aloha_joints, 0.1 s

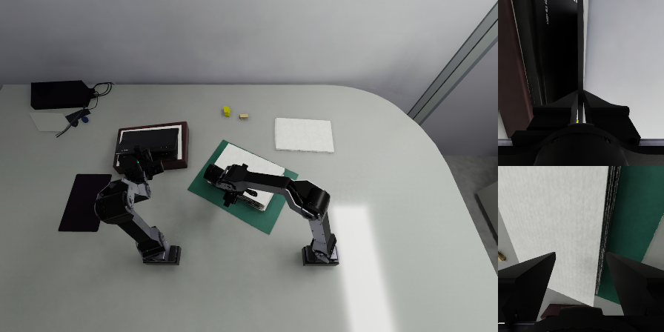R joints 61 111 79 -49 24 -4, 247 15 114, 43 -6 -90, -81 42 -42, 62. L joints 20 94 24 53 12 93, 392 388 139, 95 10 -30, 30 5 95, 5. Camera -198 -16 1028, 50 -1 -86, 0 -100 1
[0.347, 1.649, 0.411, 0.931, 0.213, 1.631, 0.06, 1.067, 1.929, 1.372, -0.850, 0.412, -0.078, 0.71]

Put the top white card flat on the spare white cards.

[0.367, 1.647, 0.421, 0.954, 0.219, 1.638, 0.00, 1.069, 1.932, 1.369, -0.848, 0.411, -0.079, 0.71]
